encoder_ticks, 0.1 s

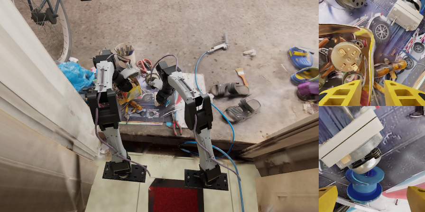R joints 29 133 119 -69 0 -34, 422 32 72, 10 6 -99, 89 -45 7, 73. L joints 15 118 107 -75 26 62, 417 236 146, 18 -39 -90, -76 -64 13, 23. Camera -132 33 924, 50 3 -87, 9 -100 2
2376,3565,3401,1264,2051,1656,73,2217,3386,3265,1197,2342,2753,23

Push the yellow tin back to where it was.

2378,3571,3392,1268,2035,1665,74,2217,3397,3250,1200,2343,2753,22
